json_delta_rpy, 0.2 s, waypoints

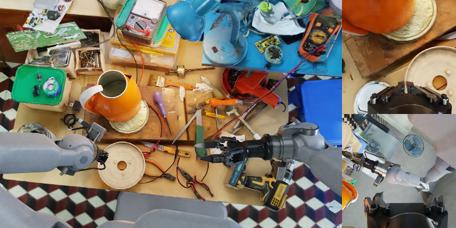R 294 -53 318, -22 97 5, -55 -17 81, 78. L 292 265 32, 18 -4 -98, -38 -92 -3, 4. Camera 108 -4 1302, 27 4 -96, 16 -99 0

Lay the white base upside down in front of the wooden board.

{"right": {"position": {"x": -0.3, "y": 0.0, "z": -0.3}, "rotation": {"roll": -0.1, "pitch": 0.1, "yaw": 0.0}, "grip": 0.90}, "left": {"position": {"x": 0.9, "y": 0.4, "z": -5.3}, "rotation": {"roll": 0.0, "pitch": -0.2, "yaw": -0.2}, "grip": 0.00}}
